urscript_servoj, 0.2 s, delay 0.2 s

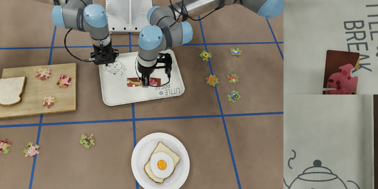R joints 20 -61 101 -86 104 70, 315 -125 16, 0 0 -100, 11 -99 0, 0. L joints -27 -135 -81 -96 -109 -159, 418 50 15, 0 0 -100, 100 -5 0, 45. Camera 852 -40 828, -41 8 -91, 8 100 5
servoj([0.3460, -1.0702, 1.7570, -1.4982, 1.8073, 1.2238]) # right
rq_move(255) # right
servoj([-0.4795, -2.3592, -1.4210, -1.6758, -1.8942, -2.7714]) # left
rq_move(124) # left

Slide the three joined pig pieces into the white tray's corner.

servoj([-0.4322, -2.3176, -1.4947, -1.6556, -1.8615, -2.8637]) # left
rq_move(153) # left
